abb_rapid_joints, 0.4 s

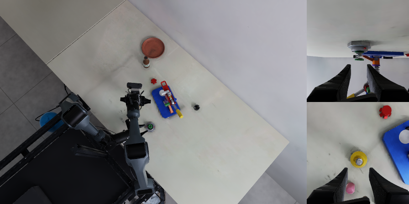R joints 55 119 -90 -2 53 14, 278 69 96, 19 17 -97, 67 -74 0, 42. L joints -87 120 -54 90 53 32, 197 -72 63, 83 -25 -49, 28 96 -2, 32. Camera 105 -255 1337, 18 20 -96, 73 -68 0
T_ROB_R: MoveAbsJ [54.6,118.6,-90.5,-2.3,53.1,14.0], vmax, fine, tool0;
T_ROB_R: g_MoveTo 41.5;
T_ROB_L: MoveAbsJ [-87.1,120.0,-54.3,90.2,53.4,32.5], vmax, fine, tool0;
T_ROB_L: g_MoveTo 31.9;

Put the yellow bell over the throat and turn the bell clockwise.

T_ROB_R: MoveAbsJ [54.1,120.9,-89.5,-2.5,49.6,14.2], vmax, fine, tool0;
T_ROB_R: g_MoveTo 31.1;
T_ROB_L: g_MoveTo 30.9;
